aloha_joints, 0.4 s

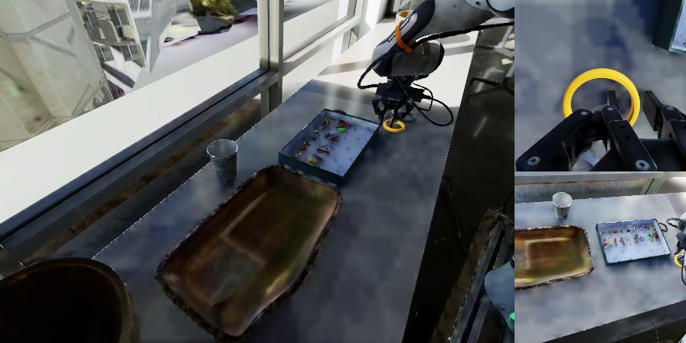R joints -18 32 -22 -109 18 139 23, 490 -397 14, 0 0 -100, 96 28 0, 31. Camera 203 568 574, 54 -53 -66, -72 -69 -4
[-0.310, 0.558, -0.391, -1.900, 0.309, 2.421, 0.404, 0.35]

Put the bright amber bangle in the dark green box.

[-0.312, 0.568, -0.390, -1.883, 0.311, 2.416, 0.403, 0.35]
